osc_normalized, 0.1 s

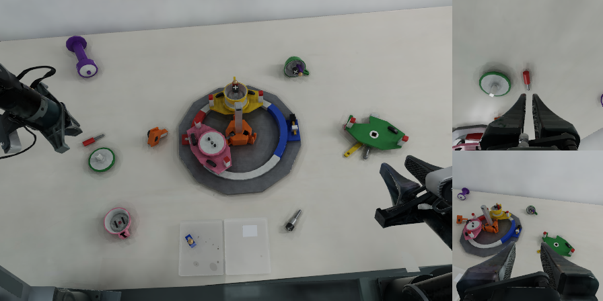R 183 -256 223, 87 24 -42, 26 -97 -2, 37. L 374 348 76, 15 -19 -97, 91 42 6, 12. Camera 2 0 695, 43 2 -90, -4 -100 -4

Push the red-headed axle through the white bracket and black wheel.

[0.000, 0.000, 0.000, 0.000, 0.000, 0.000, 0.27, 0.004, 0.007, -0.013, -0.006, -0.001, 0.017, 0.77]
